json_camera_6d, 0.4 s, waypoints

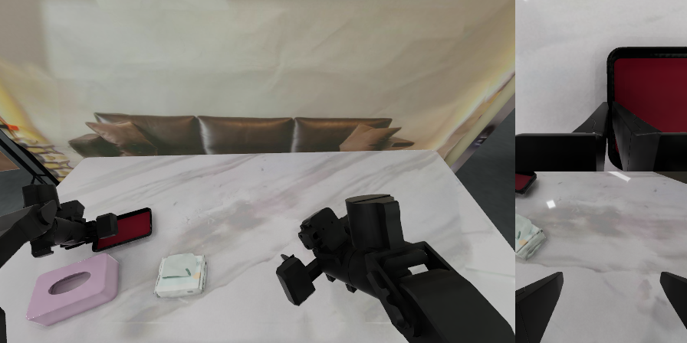R 90 152 431, -41 9 91, 81 -41 41, 85. L -489 195 628, -14 38 92, 93 -25 25, 2. Camera 617, -1 -71 -70
{"right": {"position": [0.090, 0.152, 0.431], "rotation": [-0.409, -0.908, -0.093, 0.815, -0.409, 0.411], "gripper": 0.085}, "left": {"position": [-0.489, 0.195, 0.628], "rotation": [-0.328, -0.891, 0.315, 0.934, -0.255, 0.251], "gripper": 0.002}}

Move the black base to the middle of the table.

{"right": {"position": [0.090, 0.152, 0.431], "rotation": [-0.409, -0.908, -0.094, 0.815, -0.409, 0.411], "gripper": 0.086}, "left": {"position": [-0.357, 0.166, 0.652], "rotation": [-0.252, -0.903, 0.347, 0.963, -0.199, 0.181], "gripper": 0.000}}
